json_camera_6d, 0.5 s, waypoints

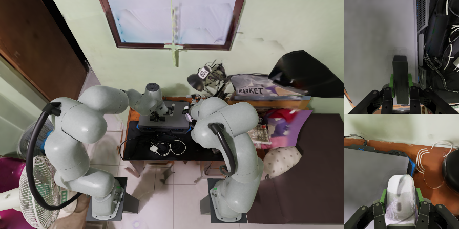R 124 -31 1265, -14 -10 99, 98 -13 12, 57. L -95 26 1227, 2 50 87, -10 87 -49, 27. Camera 1170, -1 -51 -86
{"right": {"position": [0.124, -0.031, 1.265], "rotation": [-0.116, -0.987, -0.115, 0.984, -0.130, 0.122], "gripper": 0.057}, "left": {"position": [-0.095, 0.026, 1.227], "rotation": [0.995, 0.072, -0.069, -0.097, 0.866, -0.491], "gripper": 0.027}}

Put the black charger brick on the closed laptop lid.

{"right": {"position": [0.078, -0.038, 1.267], "rotation": [-0.117, -0.985, -0.124, 0.985, -0.131, 0.116], "gripper": 0.017}, "left": {"position": [-0.126, -0.033, 1.273], "rotation": [0.994, 0.087, -0.060, -0.106, 0.853, -0.512], "gripper": 0.000}}
